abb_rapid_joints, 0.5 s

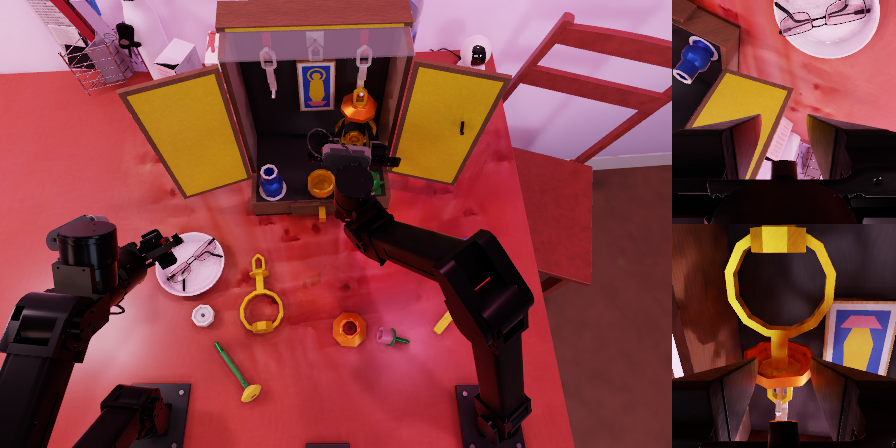R joints 36 121 72 51 41 -1, 514 -55 202, 100 -6 3, 6 100 2, 42. L joints -6 51 52 -48 1 -31, 258 280 204, 67 -7 -74, -30 88 -36, 39. Camera -5 -4 861, 43 -2 -90, 0 -100 2
T_ROB_R: MoveAbsJ [36.1,120.8,72.2,51.3,40.8,-0.5], vmax, fine, tool0;
T_ROB_R: g_MoveTo 42.5;
T_ROB_L: MoveAbsJ [-5.7,50.9,52.0,-48.4,0.5,-31.4], vmax, fine, tool0;
T_ROB_L: g_MoveTo 39.0;

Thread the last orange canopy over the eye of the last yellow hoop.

T_ROB_R: MoveAbsJ [38.9,102.6,55.6,26.7,25.5,-8.6], vmax, fine, tool0;
T_ROB_R: g_MoveTo 87.6;
T_ROB_L: MoveAbsJ [-26.2,78.6,59.1,-55.9,0.2,-40.4], vmax, fine, tool0;
T_ROB_L: g_MoveTo 34.6;
